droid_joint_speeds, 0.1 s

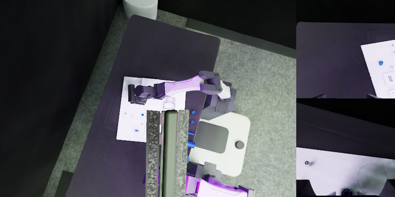R joints 17 122 86 -10 0 0, 510 -97 29, 67 20 -71, 29 -96 1, 38. L joints 0 72 71 -41 1 1, 334 245 212, 74 -2 -68, -3 -100 0, 73. Camera 382 144 1338, 5 -20 -98, -97 -25 1

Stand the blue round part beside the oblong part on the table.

[0.00, 0.00, 0.00, 0.00, 0.00, 0.00, 0.50, 0.00, 0.00, 0.00, 0.00, 0.00, 0.00, 0.01]
